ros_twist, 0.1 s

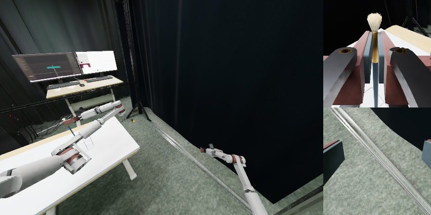R 701 -397 -161, 74 1 -67, 0 -100 -2, 78. L 617 574 228, -28 93 -25, 93 21 -29, 5. Base. Camera 104 -3 627, 86 -1 -51, -1 -100 -1

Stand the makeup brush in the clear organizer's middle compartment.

right_twist: {linear: {x: 0.000, y: 0.000, z: 0.000}, angular: {x: 0.00, y: 0.00, z: 0.00}}
right_gripper: {position: 0.078}
left_twist: {linear: {x: -0.010, y: -0.023, z: -0.120}, angular: {x: -0.01, y: -0.02, z: -0.03}}
left_gripper: {position: 0.000}
cmd_vel: {linear: {x: 0.000, y: 0.000}, angular: {z: 0.00}}
